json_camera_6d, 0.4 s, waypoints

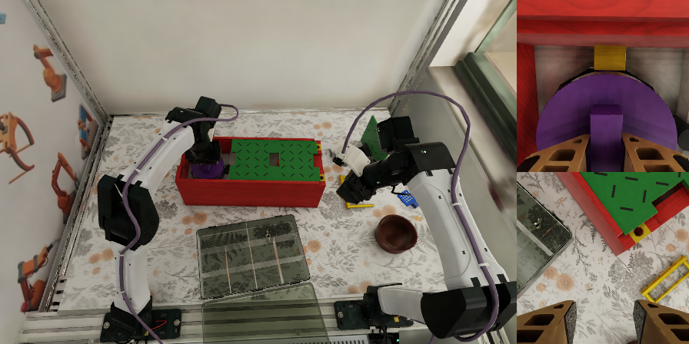R 218 34 747, -39 24 89, 60 -66 45, 39. L -157 -33 911, -2 32 95, 100 0 2, 18. Camera 879, 1 -54 -84
{"right": {"position": [0.218, 0.034, 0.747], "rotation": [-0.693, -0.712, -0.116, 0.604, -0.661, 0.446], "gripper": 0.039}, "left": {"position": [-0.157, -0.033, 0.911], "rotation": [-0.003, -0.946, 0.323, 1.000, 0.002, 0.015], "gripper": 0.018}}

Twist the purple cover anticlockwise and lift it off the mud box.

{"right": {"position": [0.217, 0.034, 0.747], "rotation": [-0.693, -0.711, -0.123, 0.602, -0.664, 0.444], "gripper": 0.040}, "left": {"position": [-0.159, -0.035, 0.912], "rotation": [-0.260, -0.916, 0.305, 0.962, -0.220, 0.159], "gripper": 0.000}}
